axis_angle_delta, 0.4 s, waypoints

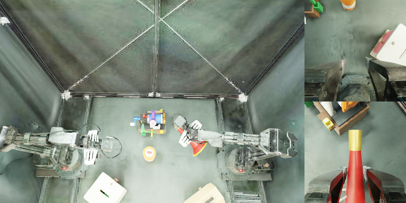R 142 -165 125, 36 24 -90, 76 -63 14, 28. L 1 254 237, 0 -30 -95, -100 -1 0, 32. Camera -229 12 1245, 45 0 -89, 2 -100 1

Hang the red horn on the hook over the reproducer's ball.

right position: -2.6 6.1 2.1; rotation: 0.87 0.39 -0.31 27.9; gripper: 0.0
left position: 0.0 0.0 0.0; gripper: 3.2
